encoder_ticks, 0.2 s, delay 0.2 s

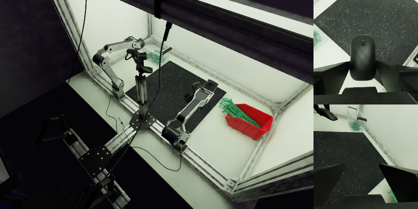R joints 4 56 47 -37 -31 -51, 269 -185 219, 55 54 -64, 82 -49 29, 88. L joints 5 72 57 -63 14 50, 242 269 151, 20 -23 -95, -74 -68 1, 63. Camera -370 -446 958, 44 40 -80, 68 -73 1
2095,2688,2584,1627,1701,1471,88,2103,2872,2700,1329,2209,2617,63

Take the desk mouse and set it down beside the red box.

2116,2985,2822,1450,1562,1257,88,1822,3051,2848,1375,2193,2551,23
